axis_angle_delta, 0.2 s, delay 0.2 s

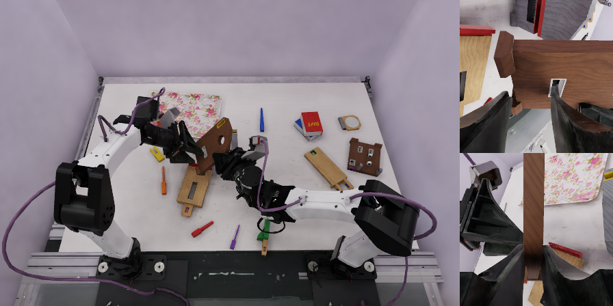R 274 48 192, 90 41 -12, 25 -72 -65, 14. L 302 124 150, 19 -73 -65, 15 -64 76, 44. Camera -189 24 952, 53 -1 -85, 0 -100 0

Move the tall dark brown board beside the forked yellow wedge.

right position: 0.3 -0.5 0.1; rotation: 0.04 -0.17 -0.99 1.9; gripper: 0.0
left position: 0.8 4.2 6.5; rotation: 0.33 -0.91 0.25 8.9; gripper: 4.2
